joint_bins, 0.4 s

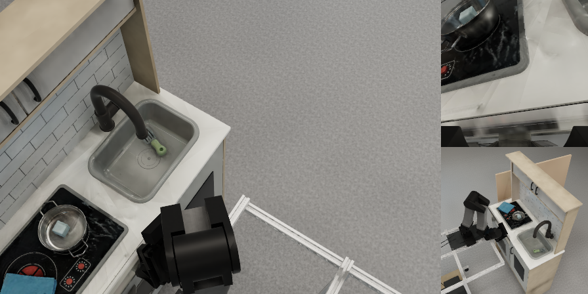R joints -45 109 11 46 -48 -15, 238 -69 -61, 82 24 -53, 0 -91 -41, 37. Camera -36 49 985, 26 -39 -88, -84 -55 0

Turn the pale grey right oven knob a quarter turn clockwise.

115 145 153 85 104 129 0
